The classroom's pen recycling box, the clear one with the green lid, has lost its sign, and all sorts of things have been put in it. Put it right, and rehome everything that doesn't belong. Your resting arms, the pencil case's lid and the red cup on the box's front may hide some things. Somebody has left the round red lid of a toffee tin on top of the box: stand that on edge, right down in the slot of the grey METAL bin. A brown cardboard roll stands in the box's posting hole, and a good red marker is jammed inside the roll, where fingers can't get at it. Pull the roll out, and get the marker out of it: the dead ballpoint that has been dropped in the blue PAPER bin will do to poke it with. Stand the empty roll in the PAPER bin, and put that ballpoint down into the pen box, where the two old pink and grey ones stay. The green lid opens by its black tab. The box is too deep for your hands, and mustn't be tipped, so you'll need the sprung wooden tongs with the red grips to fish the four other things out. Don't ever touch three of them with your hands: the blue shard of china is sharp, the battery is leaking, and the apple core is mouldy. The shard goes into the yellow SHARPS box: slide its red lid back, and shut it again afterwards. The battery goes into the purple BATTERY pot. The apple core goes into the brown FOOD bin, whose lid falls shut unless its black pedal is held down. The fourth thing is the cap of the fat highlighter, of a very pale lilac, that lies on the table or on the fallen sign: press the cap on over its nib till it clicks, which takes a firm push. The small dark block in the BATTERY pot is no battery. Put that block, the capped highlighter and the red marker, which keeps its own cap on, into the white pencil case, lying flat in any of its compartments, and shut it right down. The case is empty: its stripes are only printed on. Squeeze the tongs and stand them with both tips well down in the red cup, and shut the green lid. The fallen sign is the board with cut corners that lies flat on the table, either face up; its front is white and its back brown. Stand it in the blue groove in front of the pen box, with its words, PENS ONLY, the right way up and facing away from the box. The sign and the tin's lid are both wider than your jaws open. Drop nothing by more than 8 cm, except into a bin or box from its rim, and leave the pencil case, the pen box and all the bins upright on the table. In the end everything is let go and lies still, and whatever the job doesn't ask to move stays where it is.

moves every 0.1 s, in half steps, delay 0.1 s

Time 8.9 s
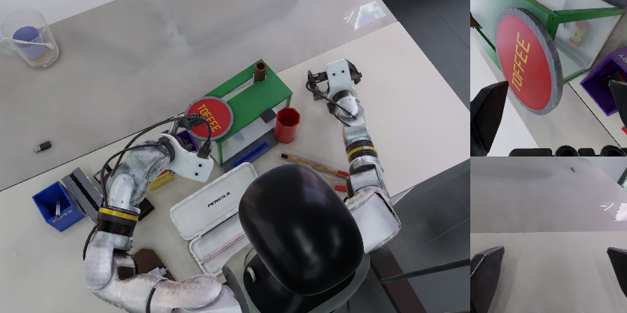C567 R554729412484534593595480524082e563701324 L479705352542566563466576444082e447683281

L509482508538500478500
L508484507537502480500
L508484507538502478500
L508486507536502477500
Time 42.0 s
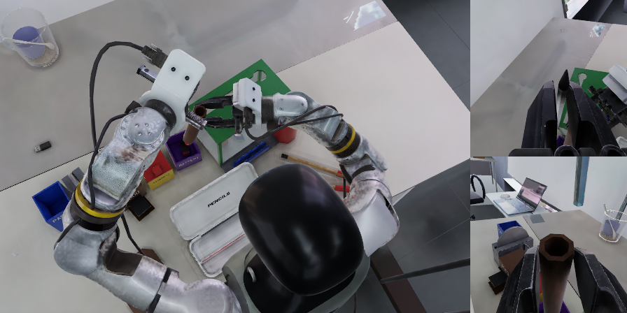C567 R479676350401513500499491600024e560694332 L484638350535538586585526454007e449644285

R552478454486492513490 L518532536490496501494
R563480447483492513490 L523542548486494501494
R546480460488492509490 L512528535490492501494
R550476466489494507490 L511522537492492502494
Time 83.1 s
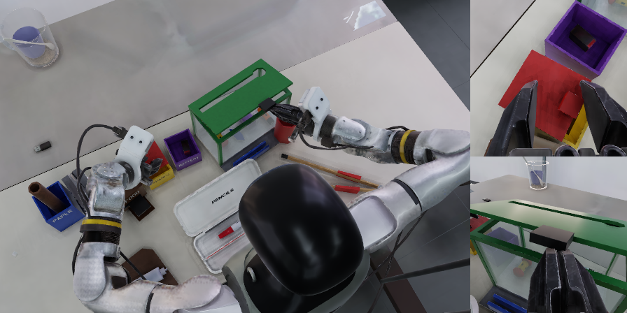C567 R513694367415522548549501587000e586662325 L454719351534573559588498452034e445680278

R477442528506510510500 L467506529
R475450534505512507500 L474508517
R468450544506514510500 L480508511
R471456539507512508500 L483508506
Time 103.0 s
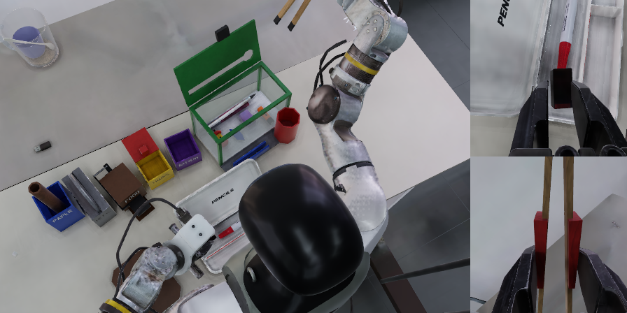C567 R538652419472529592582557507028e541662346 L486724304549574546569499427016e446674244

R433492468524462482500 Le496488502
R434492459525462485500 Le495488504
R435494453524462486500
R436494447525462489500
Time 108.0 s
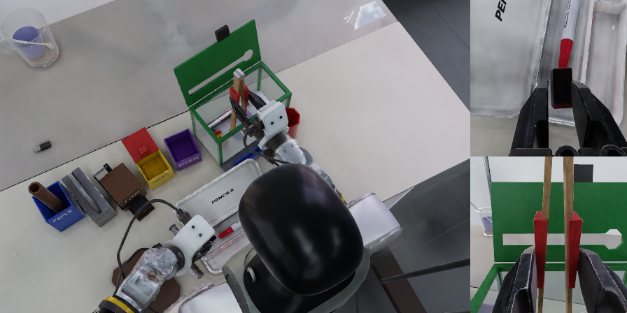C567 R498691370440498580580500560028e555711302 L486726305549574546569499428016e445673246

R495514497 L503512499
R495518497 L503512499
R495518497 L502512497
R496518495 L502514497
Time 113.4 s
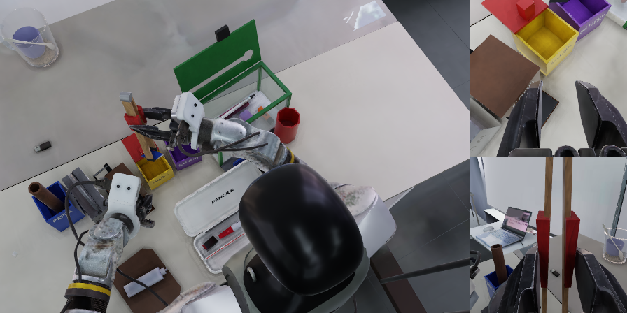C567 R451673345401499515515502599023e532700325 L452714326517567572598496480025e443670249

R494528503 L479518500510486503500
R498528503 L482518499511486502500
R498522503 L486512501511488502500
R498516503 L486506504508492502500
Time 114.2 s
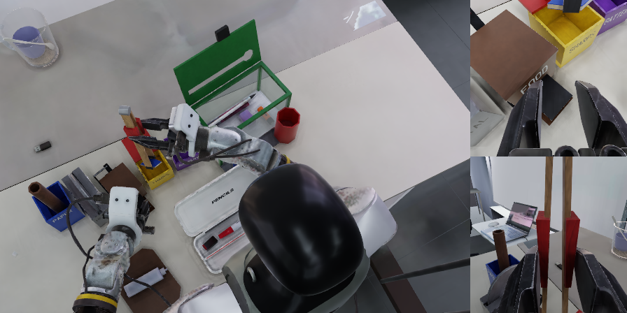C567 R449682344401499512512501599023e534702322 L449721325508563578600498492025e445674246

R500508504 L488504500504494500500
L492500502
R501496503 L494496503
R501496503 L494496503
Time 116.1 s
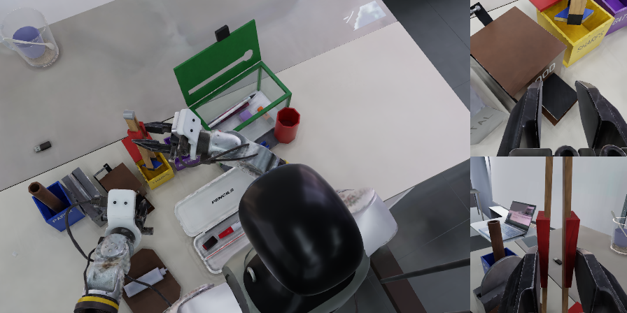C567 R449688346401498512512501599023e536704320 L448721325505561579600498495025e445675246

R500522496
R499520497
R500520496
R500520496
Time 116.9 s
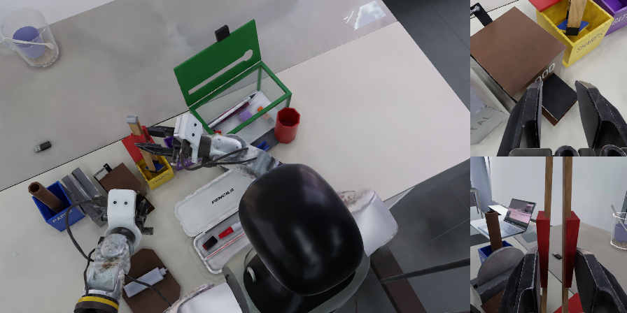C567 R450692346401498513513500599023e537705319 L448721325505561579600498495025e445675246

R499504495
R499504495
R500502496
hold
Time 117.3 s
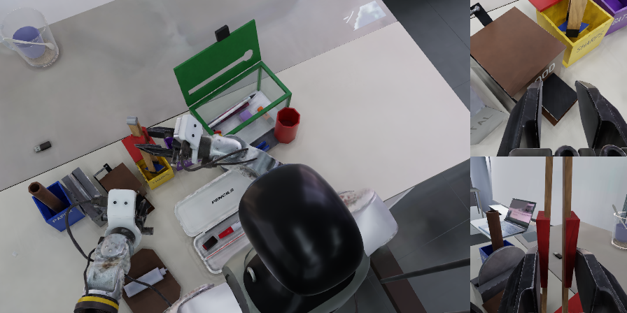C567 R449693346401498512512500599023e537705319 L448721325505561579600498495025e445675246

hold
hold
hold
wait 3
R499500502500500500514 L500500500500500500475
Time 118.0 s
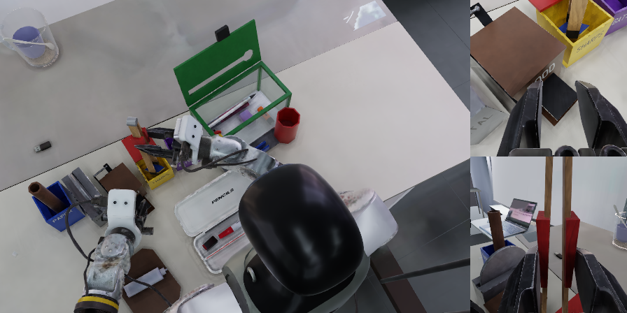C567 R449693345401498512512500599023e537705319 L448721325505561579600498495025e445675246

R499500502500500500505 L500500500500500500475
L500500500500500500489
R499500502500500500495
hold
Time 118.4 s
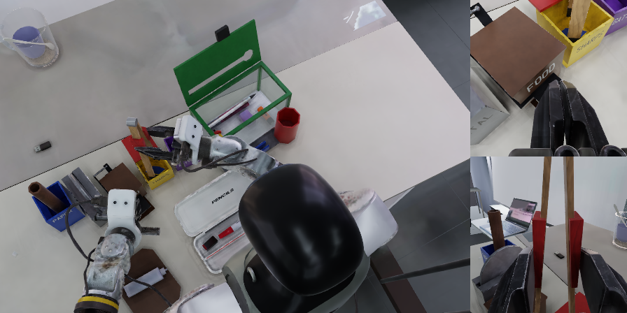C567 R449693345401498512512501599031e537705319 L448721325505561579600498495000e445675246

hold
hold
R500498500501500503507
hold
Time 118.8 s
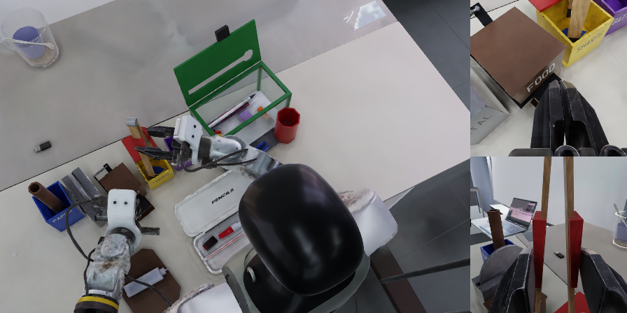C567 R449693345401498512512500599031e537705319 L448721325505561579600498495000e445675246

R500468500
R501442498
R503432499
R526442492489504498500
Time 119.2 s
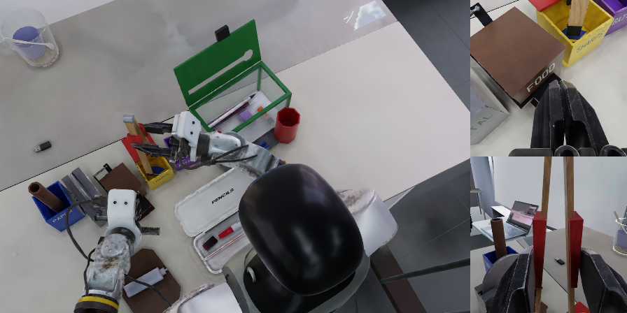C567 R449687345401497511511499599031e536704320 L448721325505561579600498495000e445675246

R547452483479506497500
R558454476476506498500
R563458490481508496500
R566458506486512496500
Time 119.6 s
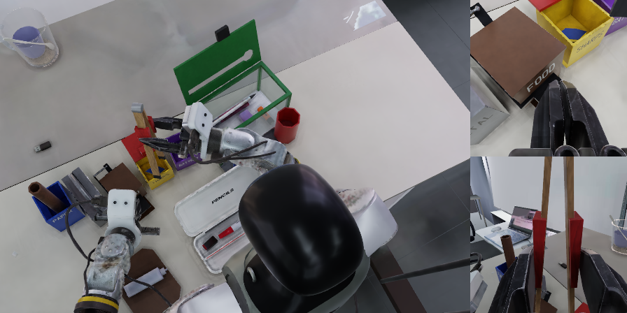C567 R456677342401499514514509599031e536704321 L448721325505561579600498495000e445675246

R566460513489516496500
R559458530497518498500
R551460543504518498500
R547464555507520495500
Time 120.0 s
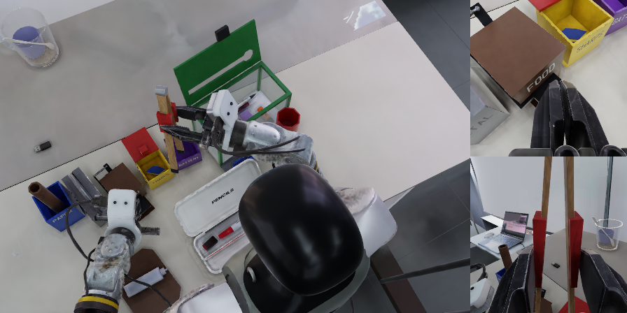C567 R467668345403499523523512596031e535702323 L448721325505561579600498495000e445675246

R533480542505516496500
R531482543505516496500
R532476553509518496500
R538466566514522496500e531470543
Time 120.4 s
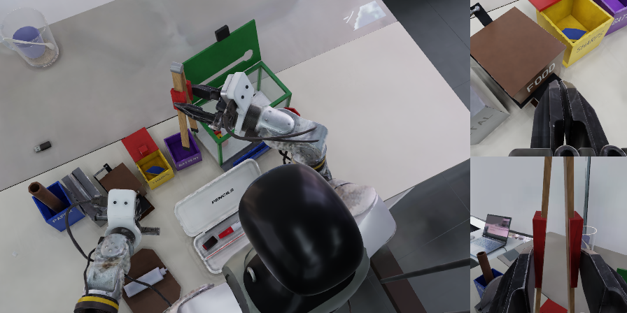C567 R473661353406499533533506594031e535698328 L448721325505561579600498495000e445675246

R526482547506516497500e530480529
R530486545505516499500
R538482550507518500500
R551476567510526499500
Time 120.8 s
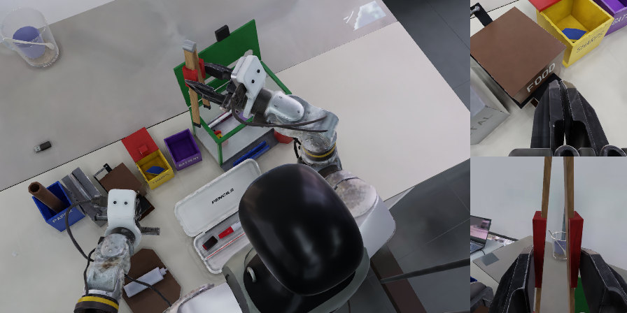C567 R480657363411497545545498589031e540694334 L448721325505561579600498495000e445675246

R536484549504518500500
R546496545502520501500
R559504546500526500500
R573506554500532500500
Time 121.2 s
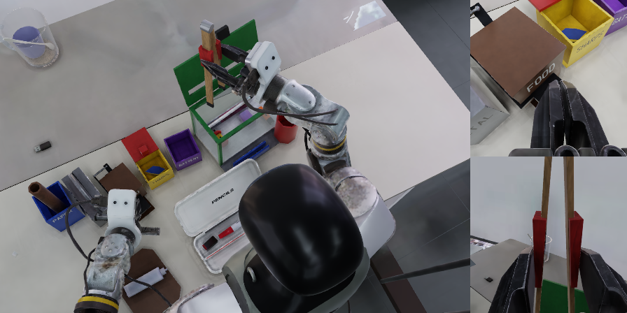C567 R488654370416495554554495584031e545693335 L448721325505561579600498495000e445675246

R577516547497532501500
R582526543495532501500
R583530536494532503500
R557518526495522501500e538510487
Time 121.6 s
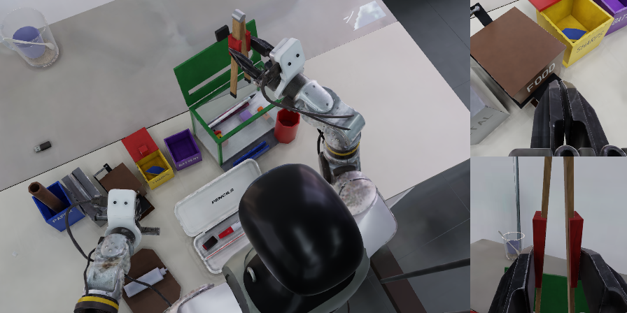C567 R499657376425496566567497575031e550696333 L448721325505561579600498495000e445675246

R548530521495518501500e545518475
R544548516495514501500
R548558521495518501500
R535556516501512503500
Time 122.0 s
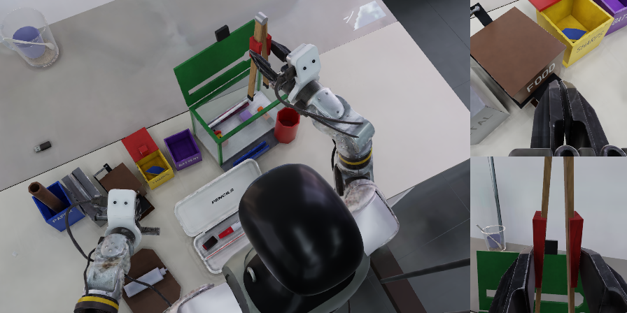C567 R508665380434499575575500566031e557700327 L448721325505561579600498495000e445675246

R518564508503506502500
R509568505
R504542505
R504534505
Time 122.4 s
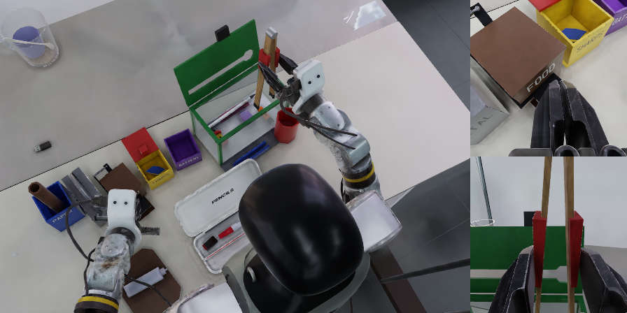C567 R512676381437497577577502563031e562705316 L448721325505561579600498495000e445675246

R505538503
R505542503
R503534502
R503530502
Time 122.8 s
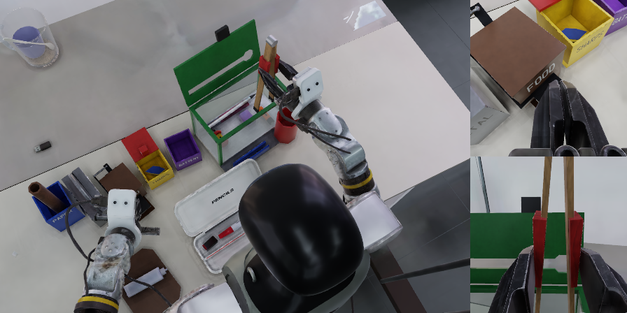C567 R512681381437496577577501563031e563707312 L448721325505561579600498495000e445675246

R506528501
R506526501
R504524500
R504524500
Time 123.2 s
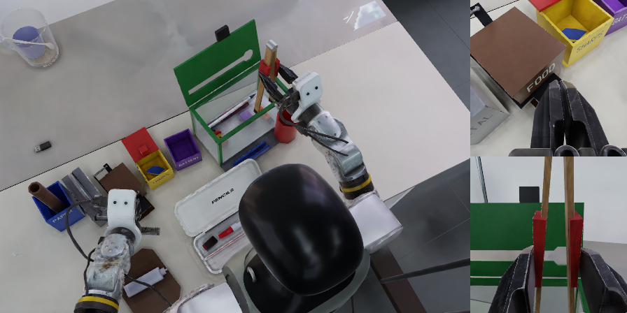C567 R513685381437496577577501563031e564708310 L448721325505561579600498495000e445675246

R504522500
R504516500
R503512499
R503512499
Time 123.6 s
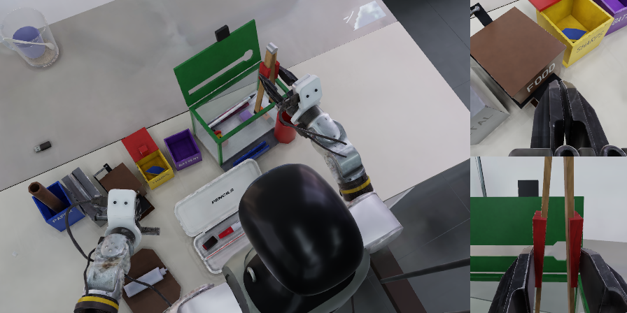C567 R513686381437496577578501563031e564708308 L448721325505561579600498495000e445675246

R503512499
R503508499
hold
hold
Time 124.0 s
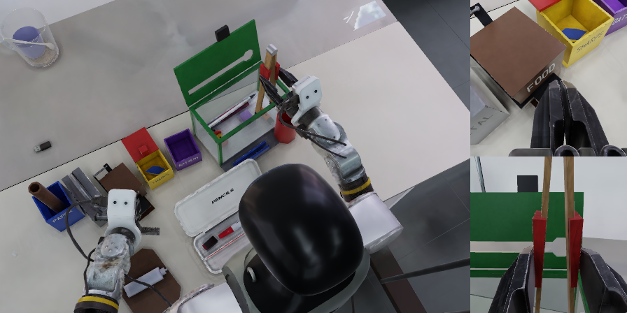C567 R513688381437497578578501563031e564708308 L448721325505561579600498495000e445675246

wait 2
R500512500
R502520501
R502524501
R500516500
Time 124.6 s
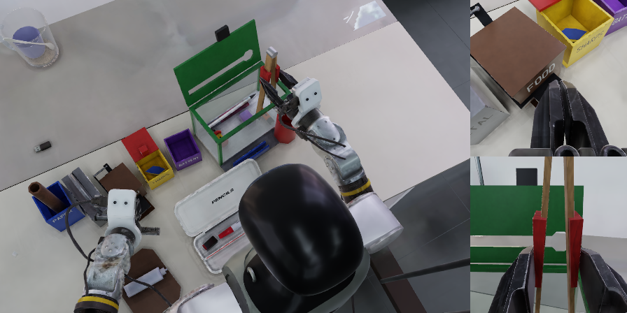C567 R513690381437497578578500563031e564708307 L448721325505561579600498495000e445675246

R498514499
R498514499
R497516501
R499516502
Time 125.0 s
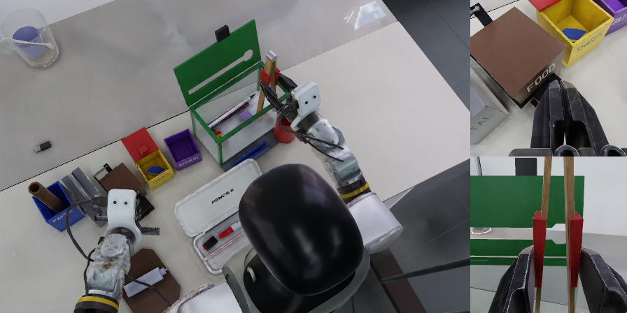C567 R513693381437497578578500563031e564709305 L448721325505561579600498495000e445675246

R500514500
R498508499
R498504499
hold
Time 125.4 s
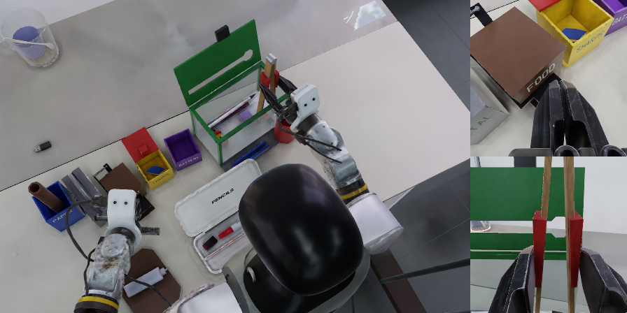C567 R513695381437497578578500563031e564709305 L448721325505561579600498495000e445675246

hold
hold
R498500499498500499490
hold
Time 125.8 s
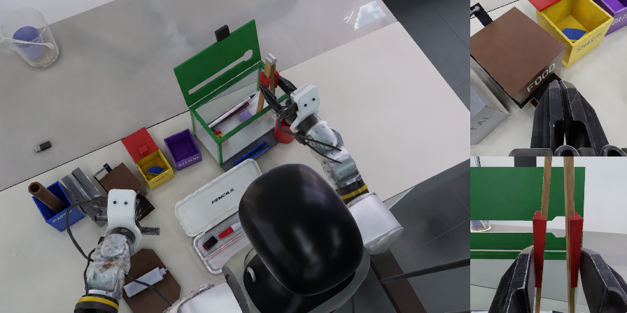C567 R513695381437497578578500563028e563709305 L448721325505561579600498495000e445675246

R498500499498500499472
R500496500502500501475
R500496500502500501480
R500496500502500501480
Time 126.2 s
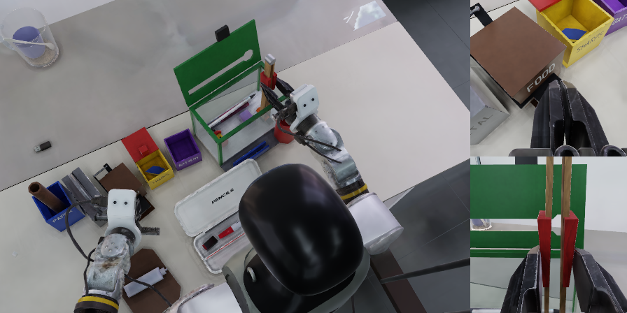C567 R513695381437498578578500563021e563709305 L448721325505561579600498495000e445675246

R500500500500500500480
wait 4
R494490506496500495490
R490482513491500492490
R488450516487500490490
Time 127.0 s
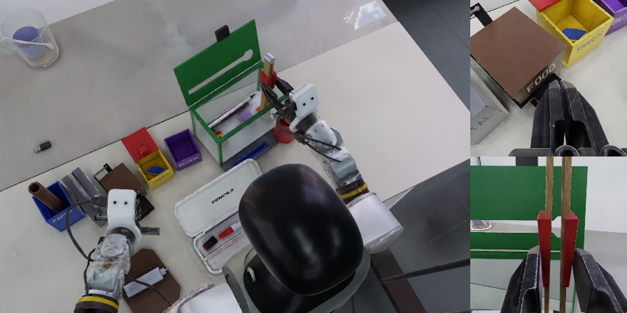C567 R512694382437499577577500563021e563708307 L448721325505561579600498495000e445675246

R493428517488502493490
R498400508495502497490
R503388499501502503490
R500382493506500510490
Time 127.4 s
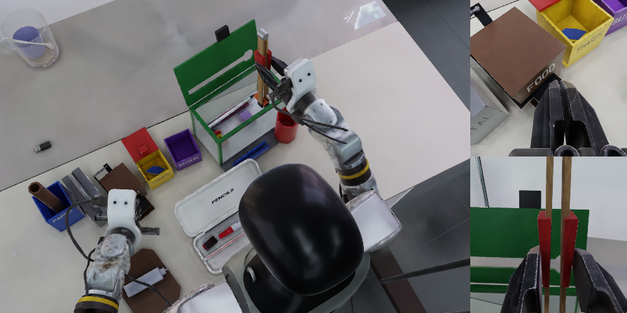C567 R509676384436502577577499564021e560704321 L448721325505561579600498495000e445675246

R496384491507500511490
R473428480504496514490
R454470468501492514490
R437494461498488515490
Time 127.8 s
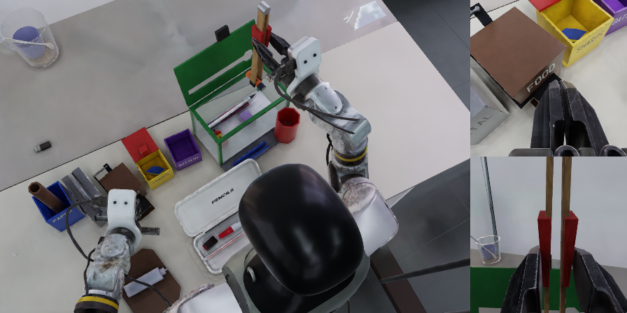C567 R506660381435493576576502565021e553699330 L448721325505561579600498495000e445675246

R448490470501490510490
R448490470500492507490
R442496464497492505490e466498499
R431498455493490505490
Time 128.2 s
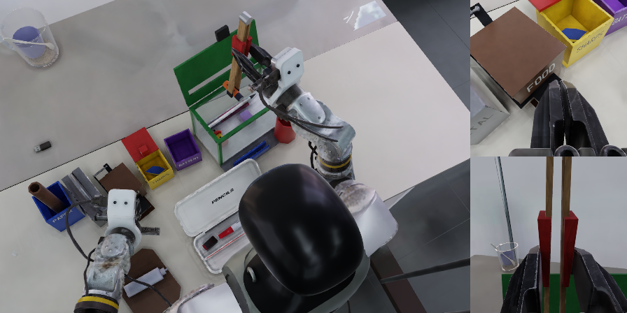C567 R497659375431489572571508570021e546701328 L448721325505561579600498495000e445675246

R447500464494492503490
R446504462493490500490
R441506459492492498490
R429506452491488499490
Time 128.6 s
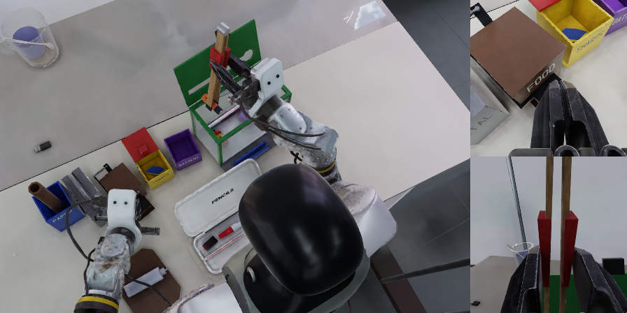C567 R487659368429490569568513572021e539701327 L448721325505561579600498495000e445675246

R445506463494492499490
R447520472497492494490
R439526469501488491490e497500498
R427532462501484491490e496500495
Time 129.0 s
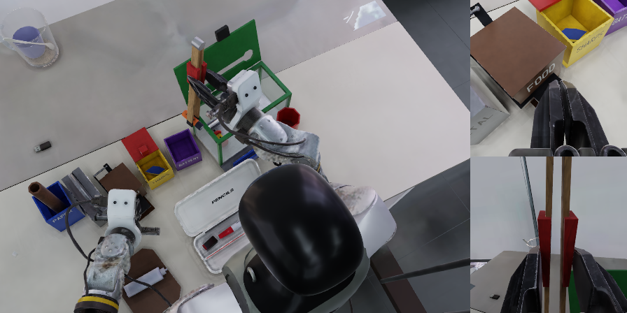C567 R477661361425493565564515576021e534700325 L448721325505561579600498495000e445675246

R446526473500488493490
R464542491505490491490
R474558501511490488490
R474564506515490486490
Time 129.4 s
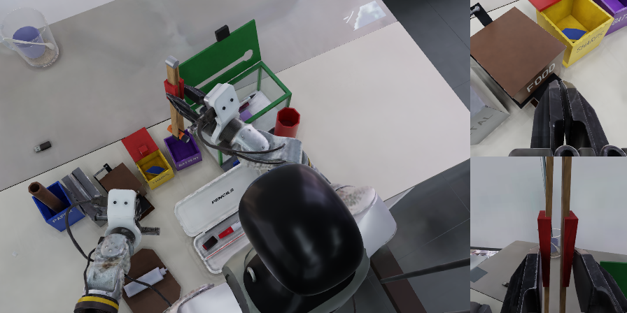C567 R469668357419497559558510581021e535701324 L448721325505561579600498495000e445675246

R478540501514490492490
R486532501508494498490
R493530500
R496530502
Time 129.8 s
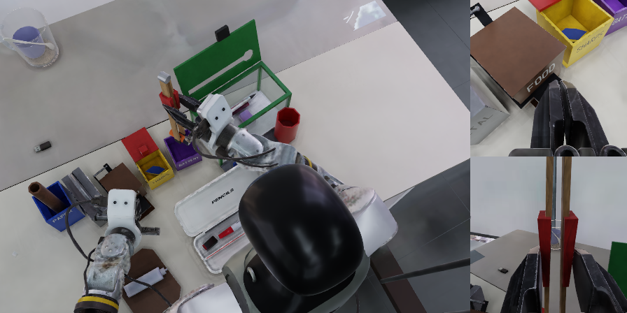C567 R466677358416498554554502584021e541703324 L448721325505561579600498495000e445675246

R496522502
R496518502503500499490
R499516502
R499514502
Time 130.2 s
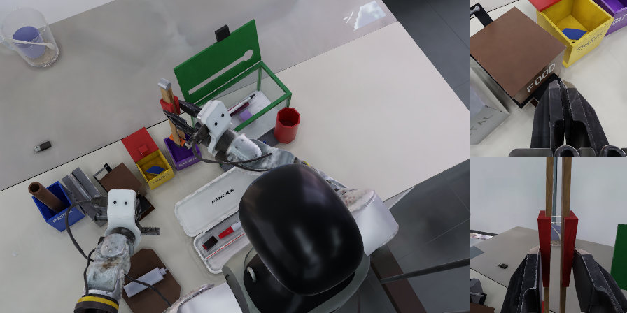C567 R466682358416498554554502584021e544705322 L448721325505561579600498495000e445675246

R498514503
R498514503
R499510502
hold
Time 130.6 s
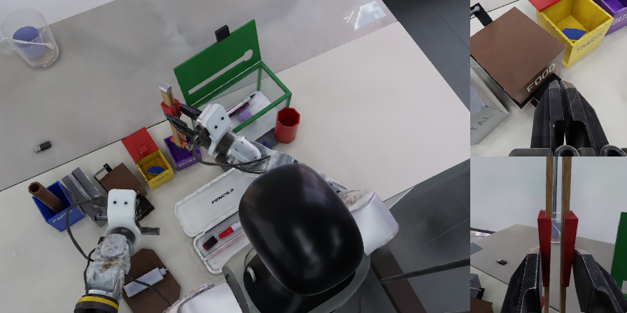C567 R466685358416498554554501584021e545705321 L448721325505561579600498495000e445675246

hold
hold
hold
hold
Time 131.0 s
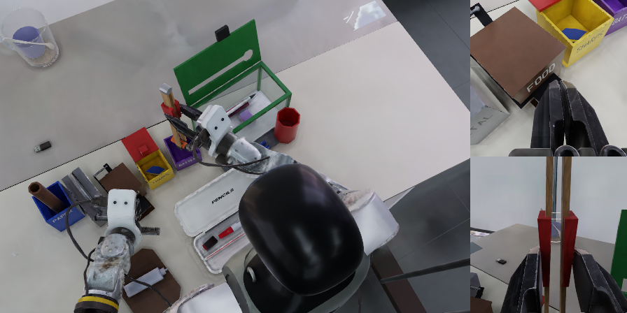C567 R466685358416498554554501584021e545706320 L448721325505561579600498495000e445675246

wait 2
R499512502
R499524502
R498530499502500501490
R499518497
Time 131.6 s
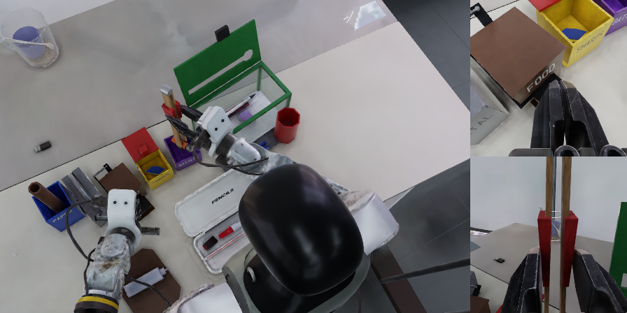C567 R466688358416498555555501584021e546706320 L448721325505561579600498495000e445675246

R499514497
R499514497
R498518499
R499518497
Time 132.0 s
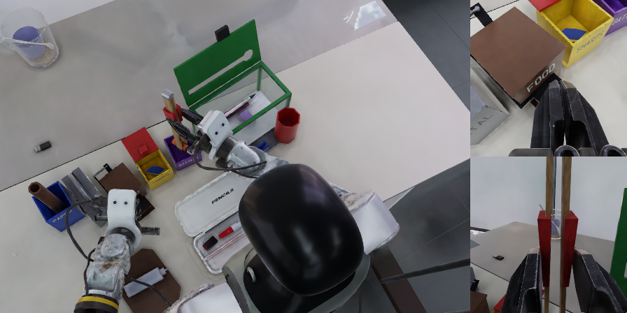C567 R466690358416497555555500584021e547707318 L448721325505561579600498495000e445675246

R499518497
R498516496
R498508496
R499504497
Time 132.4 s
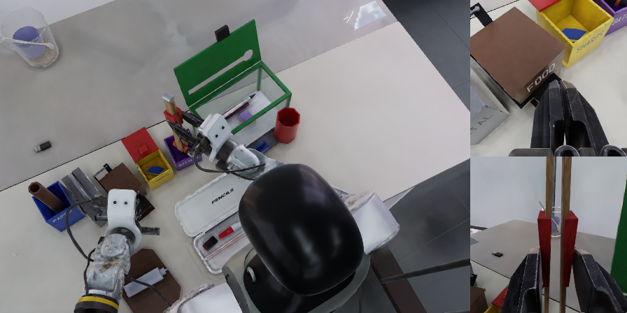C567 R466693358416497555555500584021e547707317 L448721325505561579600498495000e445675246

hold
hold
hold
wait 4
R498500499500500500514
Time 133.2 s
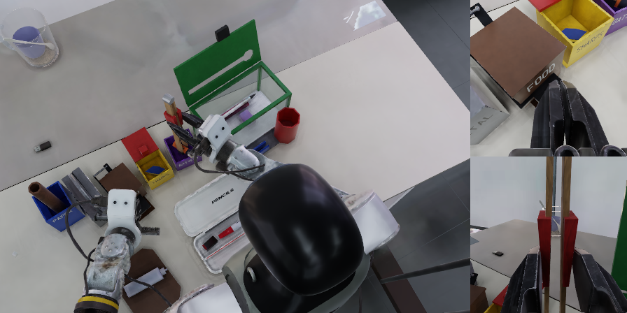C567 R466694358416497555555500584021e547707317 L448721325505561579600498495000e445675246

R498498499500500500506
hold
hold
hold
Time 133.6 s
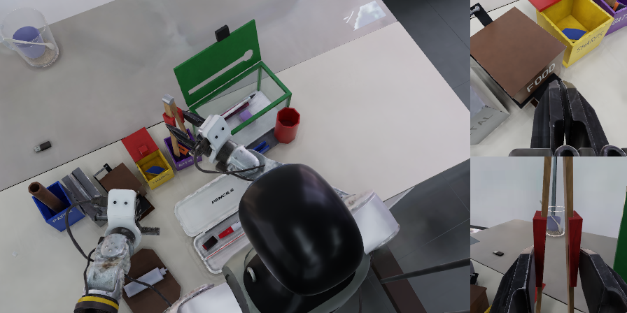C567 R465694358416497555555500584030e547707317 L448721325505561579600498495000e445675246

hold
R500498500502498501507
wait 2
R502462501
R502422501
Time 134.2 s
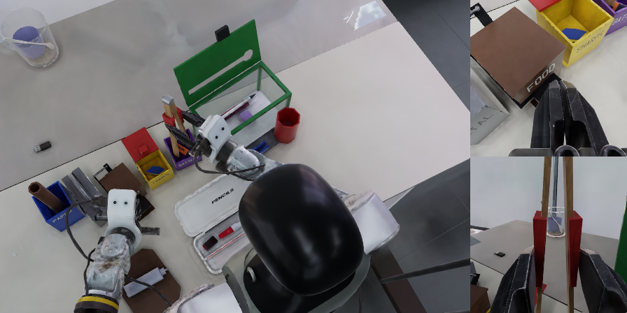C567 R465693358416496554554500584030e547707318 L448721325505561579600498495000e445675246

R504390493496490502500
R507384488494478506500
R518384492493474508500
R529386498493474508500
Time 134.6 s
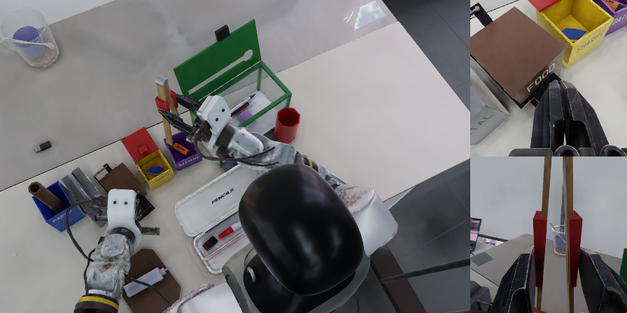C567 R465672356412493547547501589030e542702325 L448721325505561579600498495000e445675246

R555404525498490503500
R579422548502502501500
R582448559505512499500
R574462556505516499500
